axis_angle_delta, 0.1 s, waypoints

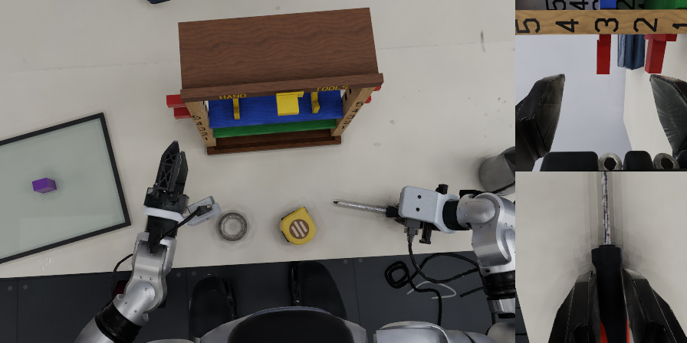R 183 -236 23, 13 50 -85, 97 -25 0, 20. L 297 140 137, 97 -26 1, 1 1 -100, 62. Camera 138 26 831, 17 -1 -99, -8 -100 0

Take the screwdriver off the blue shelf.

right position: -0.2 0.1 -0.6; rotation: 0.93 -0.09 -0.37 0.6; gripper: 0.0
left position: 0.0 0.0 0.1; rotation: -0.16 -0.01 0.99 0.3; gripper: 6.4
